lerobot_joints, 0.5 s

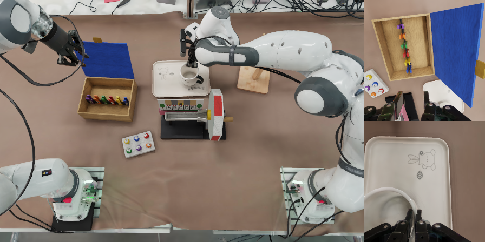R joints 28 46 15 -80 3 139 -57, 584 5 106, 2 30 -95, 100 4 3, 6. L joints 13 -21 -16 -132 -25 112 -73, 446 411 345, 1 -29 -96, 98 -17 6, 32. Camera -43 27 1046, 32 1 -95, 0 -100 -1
{"right_j1.pos": 28.2, "right_j2.pos": 46.5, "right_j3.pos": 14.6, "right_j4.pos": -80.0, "right_j5.pos": 2.8, "right_j6.pos": 138.6, "right_j7.pos": -56.8, "right_grip.pos": 7, "left_j1.pos": 12.5, "left_j2.pos": -21.0, "left_j3.pos": -15.7, "left_j4.pos": -132.0, "left_j5.pos": -24.9, "left_j6.pos": 112.2, "left_j7.pos": -72.8, "left_grip.pos": 37}

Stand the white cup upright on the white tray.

{"right_j1.pos": 27.7, "right_j2.pos": 46.1, "right_j3.pos": 15.6, "right_j4.pos": -81.1, "right_j5.pos": 4.9, "right_j6.pos": 139.7, "right_j7.pos": -57.2, "right_grip.pos": 0, "left_j1.pos": 12.5, "left_j2.pos": -21.0, "left_j3.pos": -15.7, "left_j4.pos": -132.0, "left_j5.pos": -24.9, "left_j6.pos": 112.2, "left_j7.pos": -72.8, "left_grip.pos": 38}
